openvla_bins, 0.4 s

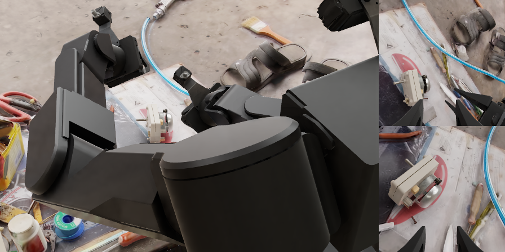R 3 -22 1325, -45 8 89, 63 -67 38, 30. L -98 -108 1253, 45 10 89, 86 -32 -40, 31. Camera 945, 0 -75 -67

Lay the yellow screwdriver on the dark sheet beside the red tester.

142 118 144 114 159 176 76 128 128 128 128 128 128 77
